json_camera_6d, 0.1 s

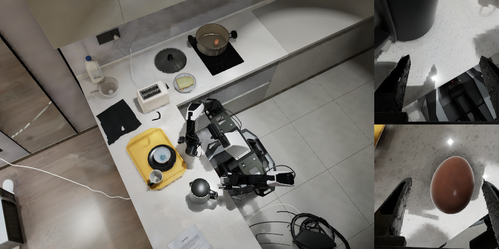R 19 173 2088, -18 37 91, 40 -82 41, 74. L 209 367 1886, -73 17 66, 0 -97 25, 73. Camera 1967, 0 -45 -89
{"right": {"position": [0.019, 0.173, 2.088], "rotation": [-0.900, -0.436, -0.002, 0.397, -0.820, 0.412], "gripper": 0.074}, "left": {"position": [0.209, 0.367, 1.886], "rotation": [-0.679, -0.183, -0.711, -0.001, -0.968, 0.250], "gripper": 0.073}}

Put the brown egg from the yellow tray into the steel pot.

{"right": {"position": [0.019, 0.175, 2.095], "rotation": [-0.899, -0.438, -0.008, 0.397, -0.824, 0.405], "gripper": 0.032}, "left": {"position": [0.209, 0.366, 1.886], "rotation": [-0.679, -0.182, -0.711, -0.001, -0.969, 0.249], "gripper": 0.073}}
